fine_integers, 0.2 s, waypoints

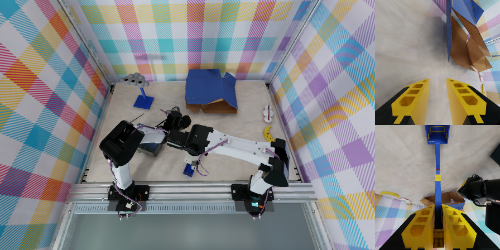R 192 -47 187, 50 -15 -85, 39 92 7, 11. L 394 19 54, 71 -45 -55, 2 -76 64, 29. Camera -109 0 850, 51 1 -86, 0 -100 -2
19171,-4694,18723,5441,25298,-626,1077,39402,1930,5370,22921,3641,9380,2922

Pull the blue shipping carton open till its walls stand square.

17665,-5684,18444,5467,23960,-1640,0,42443,-597,7036,20994,4328,10698,2980
